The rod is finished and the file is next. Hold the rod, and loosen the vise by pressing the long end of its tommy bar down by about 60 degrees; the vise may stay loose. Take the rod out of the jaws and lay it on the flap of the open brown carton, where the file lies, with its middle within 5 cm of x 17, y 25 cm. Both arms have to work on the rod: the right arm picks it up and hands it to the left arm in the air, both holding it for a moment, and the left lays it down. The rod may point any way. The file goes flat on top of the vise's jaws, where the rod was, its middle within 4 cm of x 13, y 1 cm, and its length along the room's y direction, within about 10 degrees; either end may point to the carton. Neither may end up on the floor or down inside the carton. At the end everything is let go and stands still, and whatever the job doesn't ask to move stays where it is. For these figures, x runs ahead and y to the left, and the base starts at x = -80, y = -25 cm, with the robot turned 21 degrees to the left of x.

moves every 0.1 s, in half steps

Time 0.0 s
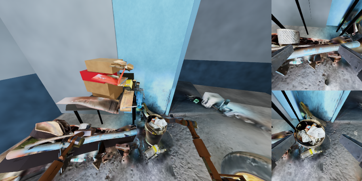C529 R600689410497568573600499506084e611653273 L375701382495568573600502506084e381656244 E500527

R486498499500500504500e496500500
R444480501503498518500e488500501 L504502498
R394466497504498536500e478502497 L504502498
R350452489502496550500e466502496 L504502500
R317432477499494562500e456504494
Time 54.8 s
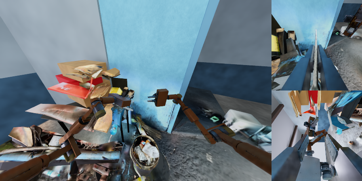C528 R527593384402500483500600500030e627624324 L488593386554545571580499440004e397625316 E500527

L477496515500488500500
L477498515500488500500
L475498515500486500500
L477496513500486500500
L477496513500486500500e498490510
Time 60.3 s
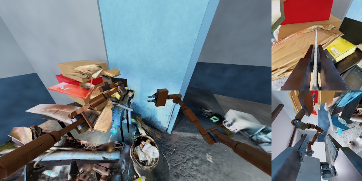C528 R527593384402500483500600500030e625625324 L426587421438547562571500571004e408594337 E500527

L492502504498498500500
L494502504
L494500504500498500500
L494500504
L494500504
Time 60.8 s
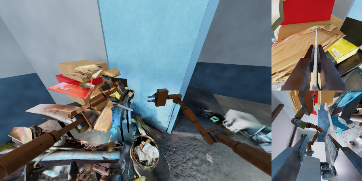C528 R527593384402500483500600500030e625625324 L424587422437548561570500572004e408594338 E500527

L494500504500498500500
L494500504
L494500504
L494500504500498500500
L494502504
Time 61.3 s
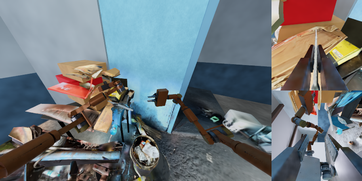C528 R527593384402500483500600500030e625625324 L422587423436548560569500573004e407593338 E500527

L496500504
hold
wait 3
L498502502
L494504504
L490508510
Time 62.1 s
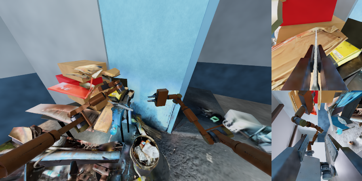C528 R527593384402500483500600500030e625625324 L421587424436547560569500573004e407593338 E500527

L485510513
L483512515
L481514515500498502500
L490508510
L492506508
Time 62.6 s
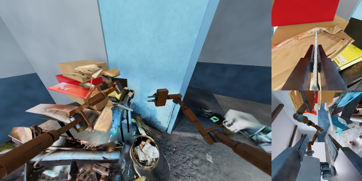C528 R527593384402500483500600500030e625625324 L417590428435547560568500573004e405593338 E500527

L490510510
L492512508
L494512506
L496510504
L498508502
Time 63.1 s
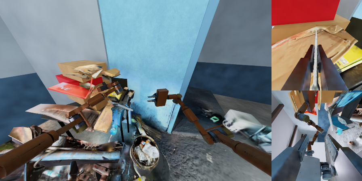C528 R527593384402500483500600500030e625625324 L416592429435547560568500573004e404594338 E500527

L498502500500500500514
L498500500500500500514
L500500500500500500505
hold
L502498498
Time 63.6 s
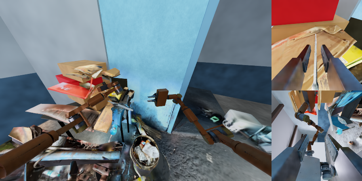C528 R527593384402500483500600500030e625625324 L416592430436547561569499573018e403594338 E500527

L502494498
L504486494500500500512
L508482492500500500512
L512480491
L513478489
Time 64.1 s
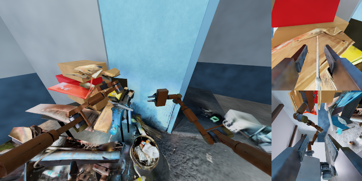C528 R527593384402500483500600500030e625625324 L417589428435547560568500573030e404593338 E500527

L510484490
L510488492
L506494496
L502498498
hold
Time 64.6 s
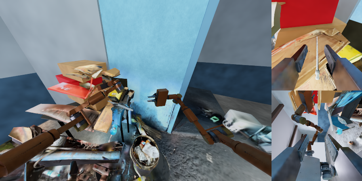C528 R527593384402500483500600500030e625625324 L418586427435547560568500573030e405592339 E500527

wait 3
L504498496e502502500
L517496483502506502500e500512494
L534496463504514506500e497528488
L546492446506520508500e495540482
L551496428506524508500e495550476
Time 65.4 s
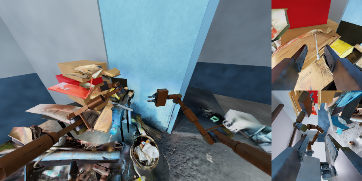C528 R527593384402500483500600500030e624625324 L426584417441542569576501565030e405598336 E500527

L550496416508526506500e493554472
L542496408508526504500e493554468
L532500403506524502500e493552468
L524500407506520500500e495546468
L516500421504518500500e497540472
